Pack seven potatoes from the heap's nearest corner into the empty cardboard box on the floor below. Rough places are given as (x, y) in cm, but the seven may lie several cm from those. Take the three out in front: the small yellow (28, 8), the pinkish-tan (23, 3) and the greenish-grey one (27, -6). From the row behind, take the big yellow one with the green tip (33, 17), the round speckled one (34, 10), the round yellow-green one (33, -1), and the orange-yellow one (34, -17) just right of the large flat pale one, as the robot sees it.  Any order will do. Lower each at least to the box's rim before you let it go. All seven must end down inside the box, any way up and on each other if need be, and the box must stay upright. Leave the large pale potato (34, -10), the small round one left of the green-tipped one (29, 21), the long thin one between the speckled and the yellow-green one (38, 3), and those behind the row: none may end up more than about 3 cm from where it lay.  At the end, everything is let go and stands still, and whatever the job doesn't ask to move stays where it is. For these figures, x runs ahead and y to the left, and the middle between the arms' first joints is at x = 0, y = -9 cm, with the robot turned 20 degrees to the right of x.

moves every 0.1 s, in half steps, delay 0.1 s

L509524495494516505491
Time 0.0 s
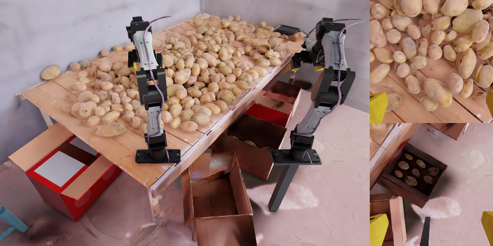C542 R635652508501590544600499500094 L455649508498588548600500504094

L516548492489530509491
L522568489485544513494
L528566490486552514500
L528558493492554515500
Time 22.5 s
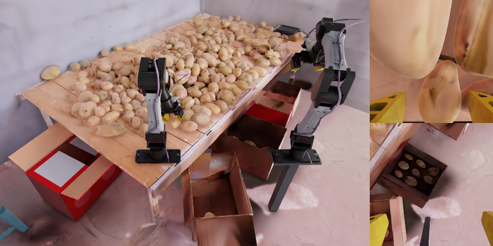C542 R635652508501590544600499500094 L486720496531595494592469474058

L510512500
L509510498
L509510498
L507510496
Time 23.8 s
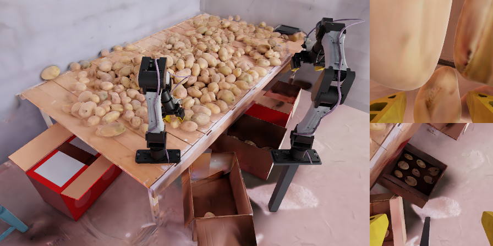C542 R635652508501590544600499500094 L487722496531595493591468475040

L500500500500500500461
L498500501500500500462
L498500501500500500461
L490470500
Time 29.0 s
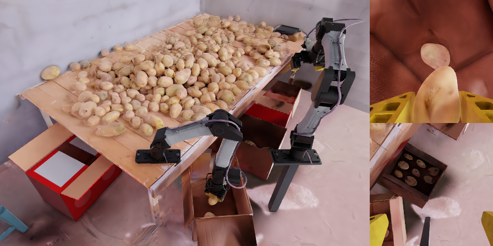C542 R635652508501590544600499500094 L536789425499600496586499449040

L500520513509500498490
L500512513510500500490
L500506513508500501490
L503502513507500499490
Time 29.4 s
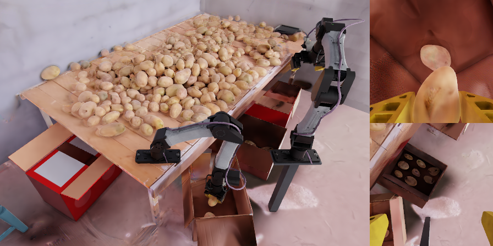C542 R635652508501590544600499500094 L536791425499600496586499448040

L499504514508500501490
L496504514508500501490
L495502512508500501490
L496502508
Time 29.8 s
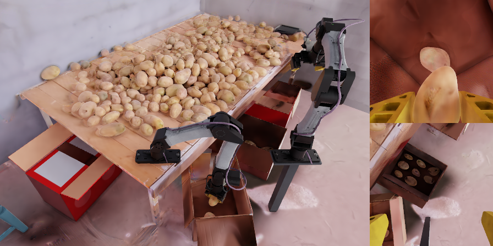C542 R635652508501590544600499500094 L536791426499600499586500448040

L497500505
hold
hold
hold
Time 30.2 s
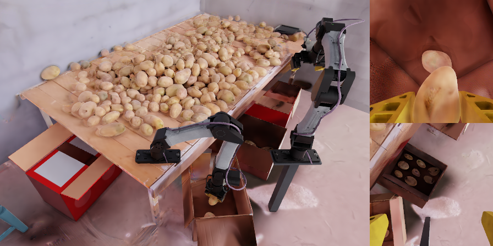C542 R635652508501590544600499500094 L536791427500600501586500448040

hold
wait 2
L497500500498498501540
L497500500498500501540
L497500500498500501540
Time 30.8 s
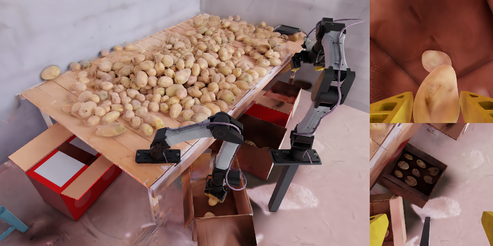C542 R635652508501590544600499500094 L536791427500600501586501449077

L497500500498500501512
L497500500498500501507
hold
hold
